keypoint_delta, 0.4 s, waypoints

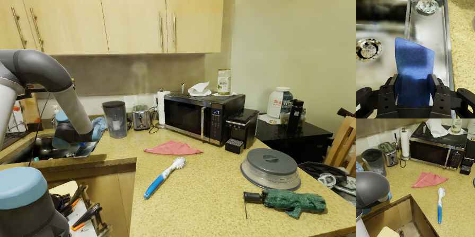R -652 482 998, -15 76 63, 97 0 24, 40. Camera 542, -1 33 94, 100 2 0

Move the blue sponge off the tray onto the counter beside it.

R533445505539501509461501490
